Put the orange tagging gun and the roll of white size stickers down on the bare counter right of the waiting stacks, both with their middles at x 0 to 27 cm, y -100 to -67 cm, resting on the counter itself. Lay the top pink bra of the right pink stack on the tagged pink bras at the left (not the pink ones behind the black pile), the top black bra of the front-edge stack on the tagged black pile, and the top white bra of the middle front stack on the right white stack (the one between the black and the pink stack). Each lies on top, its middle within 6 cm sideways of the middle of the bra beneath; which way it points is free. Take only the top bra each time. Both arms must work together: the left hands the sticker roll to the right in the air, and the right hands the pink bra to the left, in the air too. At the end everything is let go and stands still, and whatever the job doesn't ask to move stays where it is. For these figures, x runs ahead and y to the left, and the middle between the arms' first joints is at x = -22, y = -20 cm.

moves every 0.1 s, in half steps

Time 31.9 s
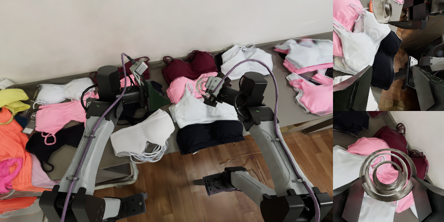C565 R537636345431534564540444573072 L496624324592520533538443428065

R574530534478540507490 L478486489518480512500
R577526537475542508490 L476484488521478513500
R570520533480536506490 L480494491516482512500
R577516537480540507490 L478486491520480513506
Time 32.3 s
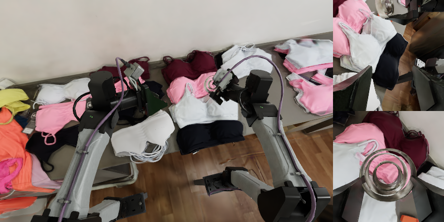C565 R547639350442539571553452570072 L493620321588521542547451427066

R582518536480544507490 L476484490523476514506
R571518531482538506490 L477492492518480512505
R577522529482540508490 L476484490521478513505
R586524529481542510490 L475478492525476516500
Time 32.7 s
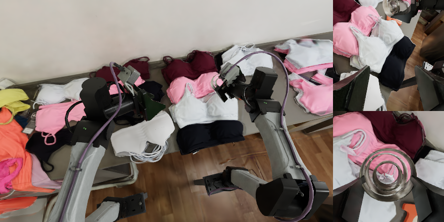C565 R557641354453543577567460563072 L490616317582521553557461428074

R578520527484538508490 L479490493519478515500
R582524526484542508490 L478482491523478516500
R585526522482542508490 L474484488523476516500
R580524519484540508490 L480492489517478514500
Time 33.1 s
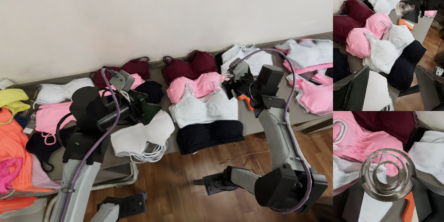C565 R568644358465547581578466553072 L485611314574518564567473431075

R588528519484542508490 L479486485521478515508
R591532516483542510490 L477482484522476518508
R585530514486540509490 L479488487519476517505
R590534511486540509490 L475482486521474517505
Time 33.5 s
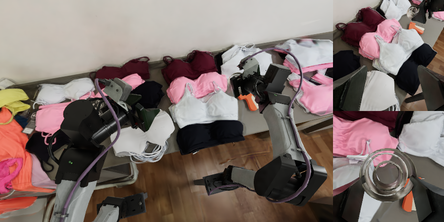C565 R580648360477551583587473541072 L483606310567514573575485435083

R591536507487542509490 L471480485522472518500
R589534507487540509490 L470486487521474517500
R594536504489542510490 L479494495513480513500
R596536504492542508490 L486504507506486510500
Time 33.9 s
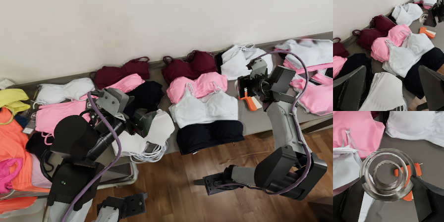C565 R591653359488556582594480527072 L480601306559510580581495441086

R594534504494540509490 L493516513501492506500
R596536502494542507490 L497518514499494506500
R599536499496542507490 L499516512499496506500
R599536497496542507490 L500512510
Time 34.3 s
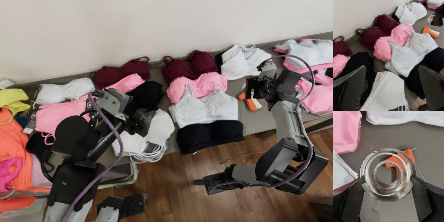C565 R601658358498559580598485513072 L479602307557510582582496443086

R602540496496542507490 L500510508
R600546493496542507490 L500510508
R598544493498540508490 L501510506
R601544491498542508490 L503506505
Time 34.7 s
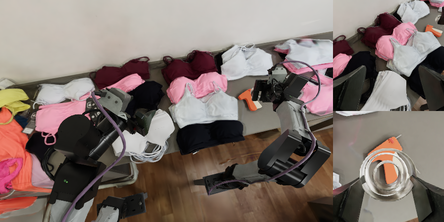C565 R616666356510563577599491494071 L479603308556512582583498444086

R601544489498542508490
R599544491496542507490
R603542492497542505490 L500496498
R605538492499542506490 L500496498
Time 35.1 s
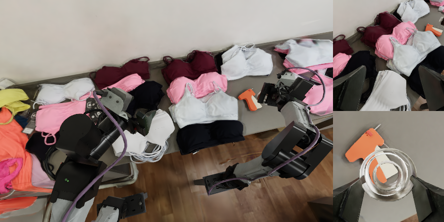C565 R628674354519567572597496478071 L479604308556512582583498444086

R603538490499542504490 L500496498
R604540486497542505490 L500496498
R602542485497542505490 L500496498
R596538486497538503490
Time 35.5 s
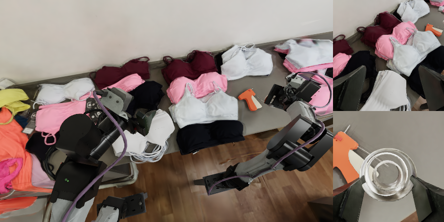C565 R641680352528569566592499462071 L479604308556512582583498444086

R594544484497540505490
R591544483497538505490
R586542484497536503490
R570546484497530503490
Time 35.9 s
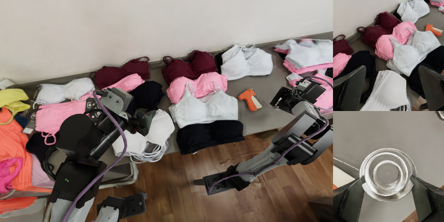C565 R650685350534572561587501450071 L479604308556512582583498444086

R554544488498524501490
R545544492498520500490
R539534493499516498490
R534530494499514496490
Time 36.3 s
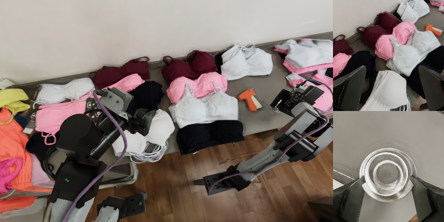C565 R654690349536574558584502445071 L479604308556512582583498444086

R532528493501512496490
R529530492501512496490
R525536490499510498490
R522542487498510500490
